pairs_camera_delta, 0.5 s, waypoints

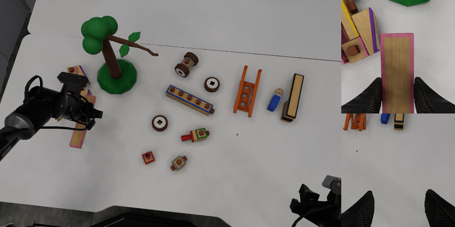R 311 170 586, 13 -27 95, 97 22 -7, 49. L -249 -4 807, 6 10 99, 98 19 -8, 31. Camera 870, 0 -35 -94

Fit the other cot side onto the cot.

R: position x=+0 y=+0 z=+0 rotation rx=+0.0 ry=-0.1 rz=+0.0 grip=+1 | L: position x=-82 y=-103 z=+27 rotation rx=-1.5 ry=-8.2 rz=-19.6 grip=-11
